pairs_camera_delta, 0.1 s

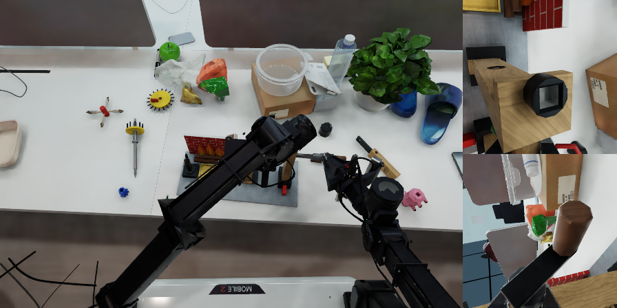R 245 16 767, -39 -66 64, 2 69 72, 22. L 77 -4 790, -8 1 100, 7 -100 2, 21. Camera 863, -4 -48 -88

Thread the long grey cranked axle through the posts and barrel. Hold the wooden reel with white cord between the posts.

R: position x=-8 y=+1 z=+1 rotation rx=+0.2 ry=-0.4 rz=-0.1 grip=-21 | L: position x=+0 y=+0 z=+0 grip=-3
